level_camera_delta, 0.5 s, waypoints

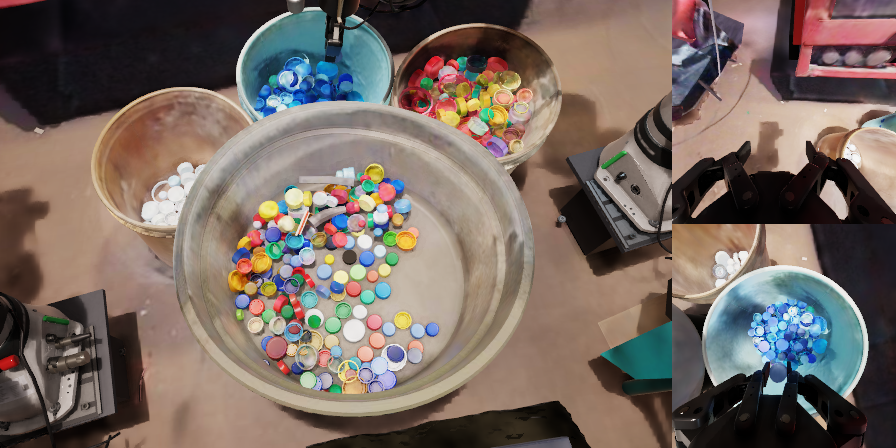R -15 716 714, -14 99 1, 1 0 100, 31. L -726 505 467, -17 88 44, 95 3 31, 89. Camera 1101, 0 91 41, 100 0 0

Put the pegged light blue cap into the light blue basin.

R500513500500499500529 L500500500500500500501
